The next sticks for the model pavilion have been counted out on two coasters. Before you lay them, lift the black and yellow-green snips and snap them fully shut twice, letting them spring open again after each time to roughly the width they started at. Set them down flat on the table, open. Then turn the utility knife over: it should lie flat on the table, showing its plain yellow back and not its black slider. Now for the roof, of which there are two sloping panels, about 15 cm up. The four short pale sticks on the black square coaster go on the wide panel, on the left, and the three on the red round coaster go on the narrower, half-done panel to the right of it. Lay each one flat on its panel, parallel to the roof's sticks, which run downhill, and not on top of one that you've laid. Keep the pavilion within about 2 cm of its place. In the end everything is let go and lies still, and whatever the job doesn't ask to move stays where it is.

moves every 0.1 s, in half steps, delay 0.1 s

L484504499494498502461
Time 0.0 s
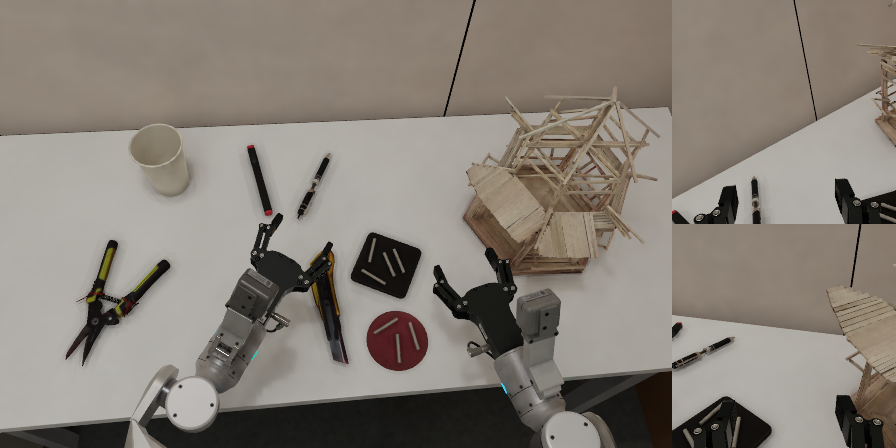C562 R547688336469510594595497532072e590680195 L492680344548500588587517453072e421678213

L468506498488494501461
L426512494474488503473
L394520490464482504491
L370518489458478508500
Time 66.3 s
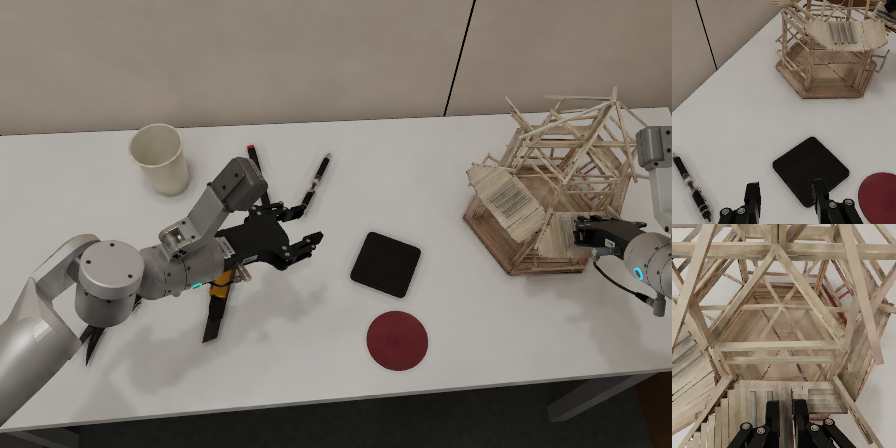C562 R589678345495573568600501506009e630625229 L494671340575544550556500417039e393636245

hold
hold
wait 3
R501488488
R501476478
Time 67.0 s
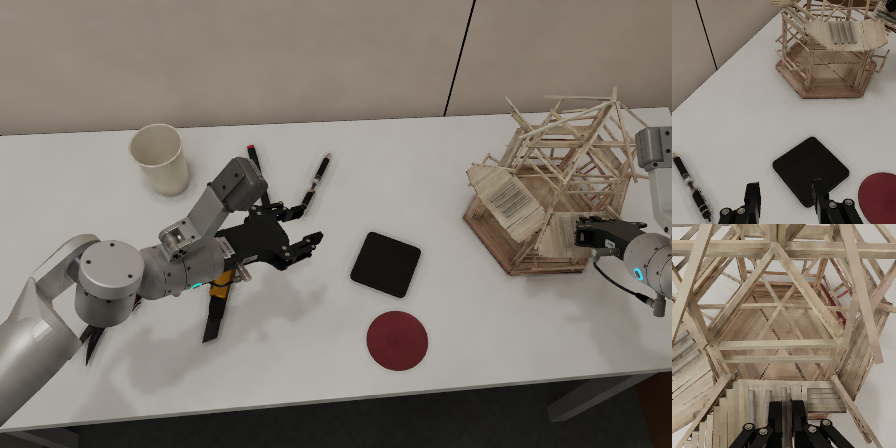C562 R589678345495574567600500506007e631624227 L494671340575544550556500417039e393636245

R508472432
R512476392
R511490398500500500533
R506496428500498500533
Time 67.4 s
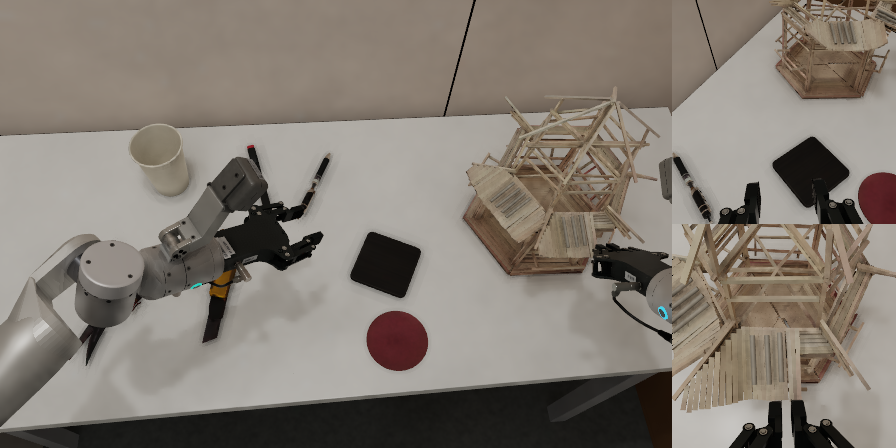C562 R591674330495573568600501506012e634619217 L494671340575544550556500417039e393636245

R502500464500498502523
R503502488500500500506
hold
hold
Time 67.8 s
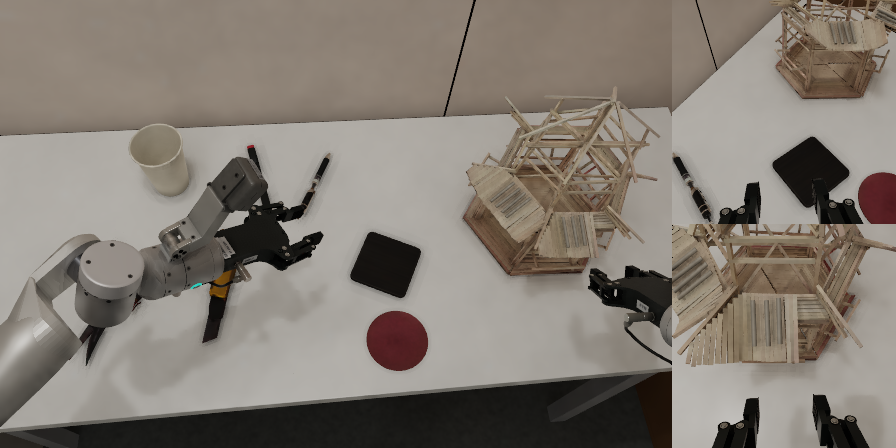C562 R592674324495573568600501507040e636615209 L494671340575544550556500417039e393636245

hold
hold
hold
hold
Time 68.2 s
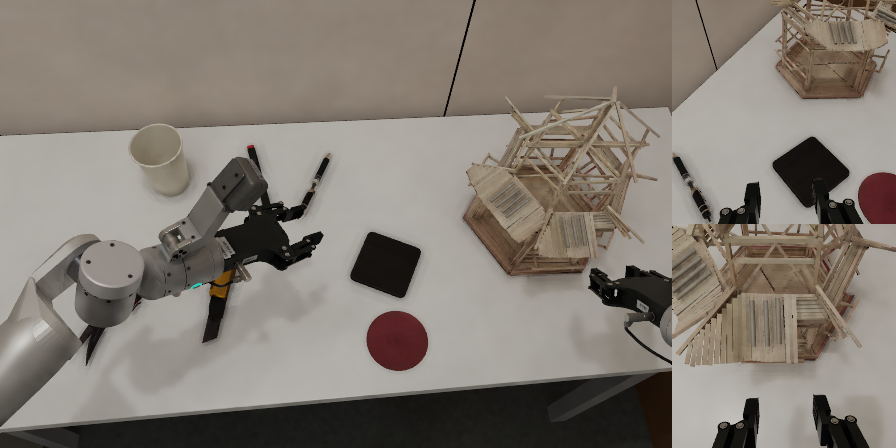C562 R592674324495573568600501507040e636615209 L494671340575544550556500417039e393636245

hold
hold
hold
hold
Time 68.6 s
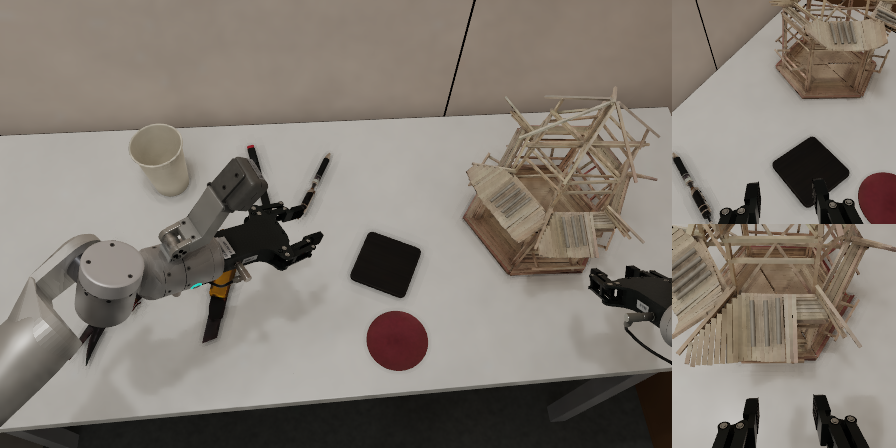C562 R592674324495573568600501507040e636615209 L494671340575544550556500417039e393636245

hold
hold
hold
hold
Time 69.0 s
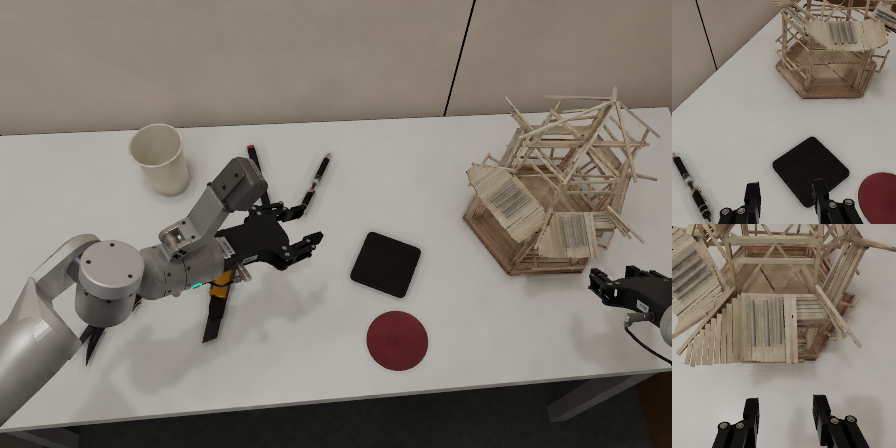C562 R592674324495573568600501507040e636615209 L494671340575544550556500417039e393636245

done
